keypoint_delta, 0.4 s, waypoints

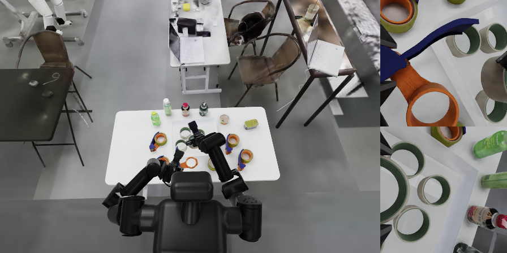R -1 1309 637, -26 83 50, 89 0 46, 86. L -103 1337 452, 14 89 44, 91 6 -42, 44. Camera 1474, -2 87 49, 100 2 0

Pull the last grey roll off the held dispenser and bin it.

R497548515549508518480507472 L498500501464497517543503481
